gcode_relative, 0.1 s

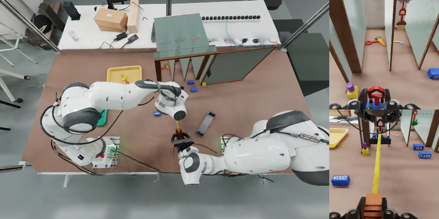R 104 -60 154, 86 12 -49, 14 -99 0, 22. L 409 -22 184, 76 7 -64, 9 -100 -1, 25. Camera -33 28 1051, 32 1 -95, -1 -100 -2

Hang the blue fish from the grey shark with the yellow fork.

T1 G91 G1 X0.0 Y0.0 Z0.0 A0.0 B0.0 C0.0 S0.0
T2 G91 G1 X-2.3 Y-0.6 Z0.0 A0.3 B0.0 C-0.2 S0.3
